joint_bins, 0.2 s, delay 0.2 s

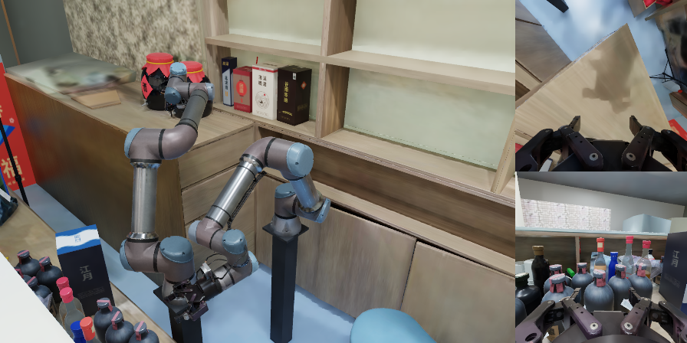R joints 193 -55 84 -17 114 6, -200 473 167, 20 96 -20, 98 -20 0, 88. L joints 40 -63 48 -103 -80 -15, 640 -179 453, 42 -24 -87, 53 85 2, 88. Camera -1034 904 1119, 63 -62 -46, -70 -71 0

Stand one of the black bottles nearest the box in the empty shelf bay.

128 128 128 128 128 128 255 128 128 128 128 128 128 255
